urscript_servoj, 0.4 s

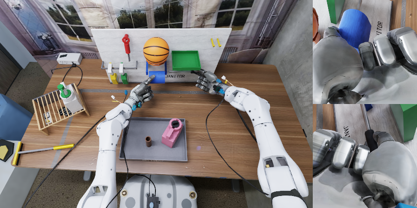R joints -16 -29 -22 -57 71 -40 4, 769 -182 180, 45 88 17, -34 -1 94, 12, tips -51 -150 231, -54 -176 236, -27 -138 139, -6 -140 136, 14 -147 129. L joints 39 -10 -5 -81 -23 37 -9, 718 28 173, 45 -86 26, 51 0 -86, 60, tips -67 121 239, -69 198 239, -27 136 142, -7 138 139, 12 145 130. Camera 152 3 853, 52 1 -85, 2 -100 -1
servoj([-0.2851, -0.5063, -0.3863, -0.9962, 1.2438, -0.7038, 0.0661]) # right
rq_move(223) # right
set_thumb([-0.051, -0.150, 0.231]) # right
set_index([-0.054, -0.176, 0.236]) # right
set_middle([-0.027, -0.138, 0.139]) # right
set_ring([-0.006, -0.140, 0.136]) # right
set_little([0.014, -0.147, 0.129]) # right
servoj([0.6807, -0.1690, -0.0833, -1.4140, -0.3978, 0.6387, -0.1503]) # left
rq_move(92) # left
set_thumb([-0.067, 0.121, 0.239]) # left
set_index([-0.069, 0.198, 0.239]) # left
set_middle([-0.027, 0.136, 0.142]) # left
set_ring([-0.007, 0.138, 0.139]) # left
set_little([0.012, 0.145, 0.130]) # left

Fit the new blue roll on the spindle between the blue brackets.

servoj([-0.2845, -0.5063, -0.3869, -0.9953, 1.2434, -0.7038, 0.0661]) # right
rq_move(255) # right
set_thumb([-0.051, -0.149, 0.231]) # right
servoj([0.6458, -0.1176, -0.0403, -1.3541, -0.4725, 0.6022, -0.1202]) # left
rq_move(208) # left
